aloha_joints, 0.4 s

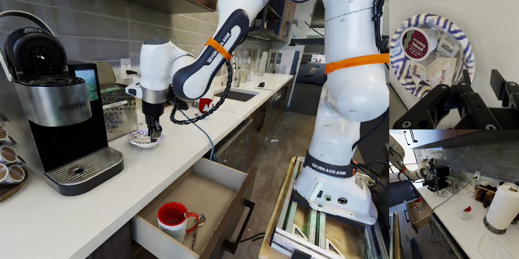R joints 9 14 14 -127 -33 148 -13, 550 205 270, 23 -14 -96, -84 47 -27, 34. Camera 72 659 590, 49 -77 -40, -83 -56 6
[0.160, 0.242, 0.242, -2.213, -0.574, 2.583, -0.227, 0.38]

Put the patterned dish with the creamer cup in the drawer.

[0.151, 0.264, 0.237, -2.202, -0.583, 2.610, -0.254, 0.38]
